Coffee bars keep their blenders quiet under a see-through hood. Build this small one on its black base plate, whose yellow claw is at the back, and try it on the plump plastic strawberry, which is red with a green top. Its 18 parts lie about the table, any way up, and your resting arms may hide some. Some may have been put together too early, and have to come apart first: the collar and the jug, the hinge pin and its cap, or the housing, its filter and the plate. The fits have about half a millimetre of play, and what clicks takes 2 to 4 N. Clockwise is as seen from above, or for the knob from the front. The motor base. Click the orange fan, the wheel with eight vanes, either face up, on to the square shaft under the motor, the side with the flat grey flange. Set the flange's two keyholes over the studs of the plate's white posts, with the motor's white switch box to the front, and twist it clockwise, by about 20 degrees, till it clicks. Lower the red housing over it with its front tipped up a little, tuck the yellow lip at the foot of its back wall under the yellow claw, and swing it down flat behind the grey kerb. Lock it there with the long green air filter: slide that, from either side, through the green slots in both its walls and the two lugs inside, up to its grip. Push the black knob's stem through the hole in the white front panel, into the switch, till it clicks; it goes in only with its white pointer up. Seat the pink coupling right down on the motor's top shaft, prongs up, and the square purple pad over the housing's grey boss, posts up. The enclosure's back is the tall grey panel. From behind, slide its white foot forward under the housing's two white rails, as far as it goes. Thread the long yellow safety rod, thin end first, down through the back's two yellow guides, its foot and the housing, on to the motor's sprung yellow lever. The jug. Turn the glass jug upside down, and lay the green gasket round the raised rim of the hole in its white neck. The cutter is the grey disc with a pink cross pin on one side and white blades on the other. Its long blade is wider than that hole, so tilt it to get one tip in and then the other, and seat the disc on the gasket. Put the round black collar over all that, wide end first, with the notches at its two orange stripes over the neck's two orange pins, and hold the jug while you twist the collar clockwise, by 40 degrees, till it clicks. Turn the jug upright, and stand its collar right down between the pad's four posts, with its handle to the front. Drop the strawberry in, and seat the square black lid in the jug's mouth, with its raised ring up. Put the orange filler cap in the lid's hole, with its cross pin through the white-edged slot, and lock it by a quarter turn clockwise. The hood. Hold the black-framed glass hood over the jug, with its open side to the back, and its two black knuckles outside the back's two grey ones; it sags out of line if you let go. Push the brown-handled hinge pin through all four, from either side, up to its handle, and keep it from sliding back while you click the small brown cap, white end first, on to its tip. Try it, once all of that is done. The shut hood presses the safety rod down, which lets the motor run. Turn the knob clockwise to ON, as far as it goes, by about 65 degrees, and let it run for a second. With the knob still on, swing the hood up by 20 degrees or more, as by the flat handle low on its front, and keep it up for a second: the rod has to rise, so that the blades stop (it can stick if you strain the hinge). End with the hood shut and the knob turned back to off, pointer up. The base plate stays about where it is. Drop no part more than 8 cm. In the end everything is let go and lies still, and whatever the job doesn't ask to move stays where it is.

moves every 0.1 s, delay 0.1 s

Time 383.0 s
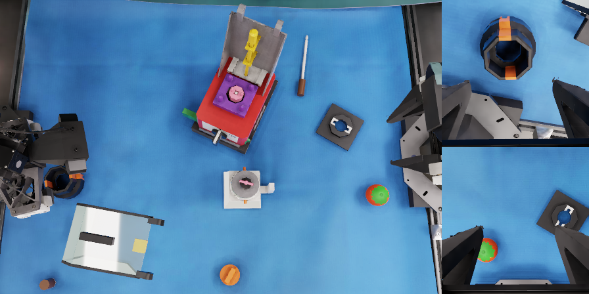C577 R569644284449586500501501600059 L427671275499600499529500404067

L498507502502499502500
L498506501502500503500
L498506501502501503500
L499505501502501503500
L499505501502501503500
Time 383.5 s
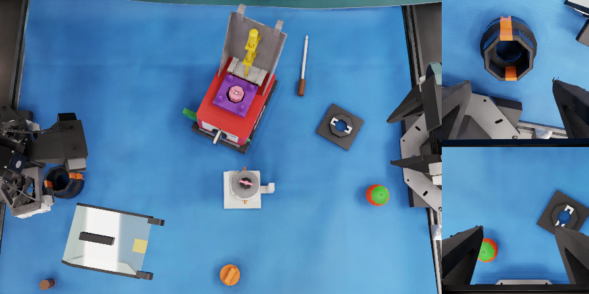C577 R569644284449586500501501600059 L426672276499600500530500405067

L499504501
L500503501
L500501500
hold
hold
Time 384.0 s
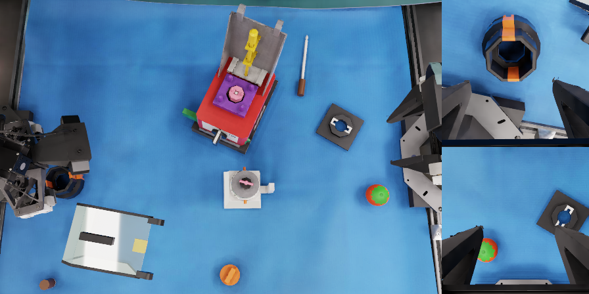C577 R569644284449586500501501600059 L426673276497600501530502405067

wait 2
L500511501
L500520501
L500524500499500500500
L499521501
L499517501
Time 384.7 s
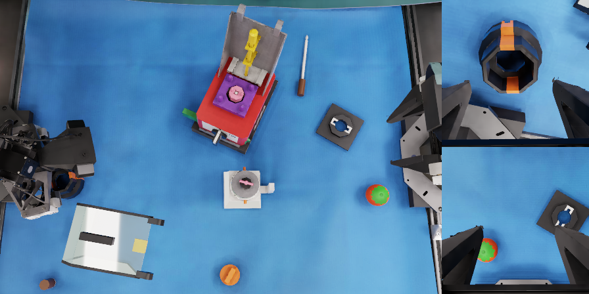C577 R569644284449586500501501600059 L426679276497600501529502404067

L499514501
L499512502
L499507502
L499507502
L499508501
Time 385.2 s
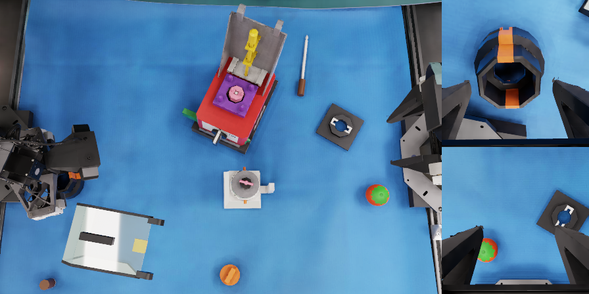C577 R569644284449586500501501600059 L426684276497600501529502404067

L499509501
L499509501
L499505501
L498503501
L498501501
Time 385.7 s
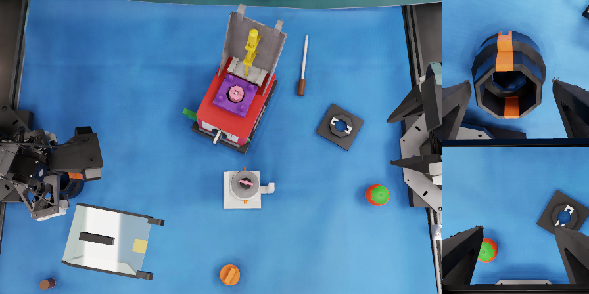C577 R569644284449586500501501600059 L427687275497600501529502404067

L498501502
L499501502
L499501501
hold
hold
hold
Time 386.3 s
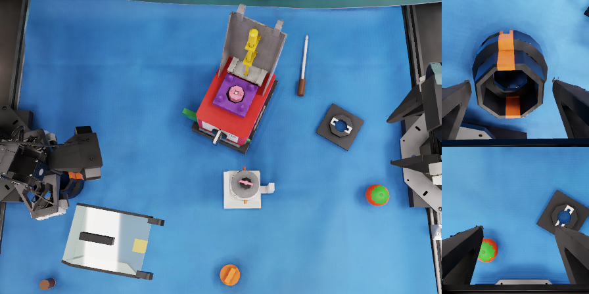C577 R569644284449586500501501600059 L426687276497600501529501404067

hold
hold
L500500500500499500460
L500500500500499500460
L500500500500499500460
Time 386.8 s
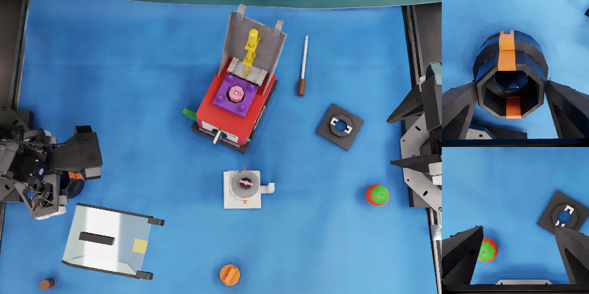C577 R569644284449586500501501600059 L426687276497600500530501404053

L500500500500500500460
L500500500500500500460
L500500500500500500460
hold
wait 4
R489507493498497503473 L500488501
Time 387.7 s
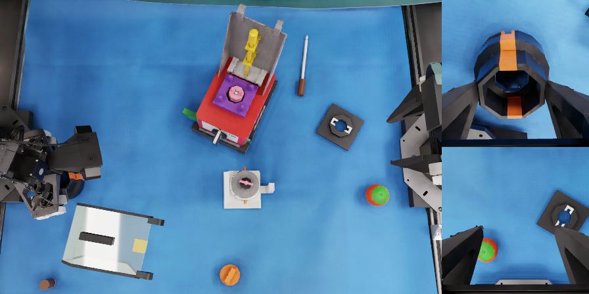C577 R569644284449586500501501600059 L426687276497600500530501404052

R478513484496495505473 L501476502
R472519479495494505484 L504468502
R473522478495494505500 L505462504
R475523478495494506500 L505458507
R476523479494495506500 L504456509
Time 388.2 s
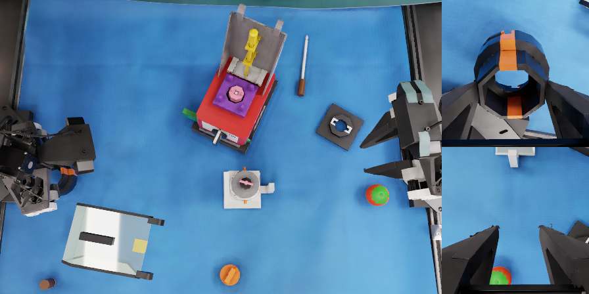C577 R558649277442581491494507600032 L425677277496600500530502405052

R484517485496497504500 L504467507
R486517487496498504500 L501468508
R485519486496498505500 L499463509
R483522485495499506500 L497457511
R489517489497499504500 L498468508
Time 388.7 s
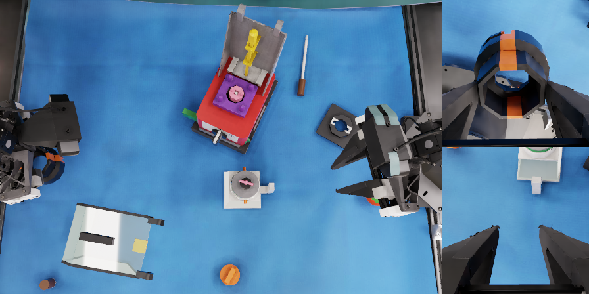C577 R549657270436575483488512599032 L424662281496600500530501405052

R491517490497500505500 L504467506500497498490
R490518491497501506500 L509462505500495498490
R488522490497501507500 L512456506500493498490
R493515494498500504500 L509469504500494499490
R495515497499501504500 L519478501500492500490
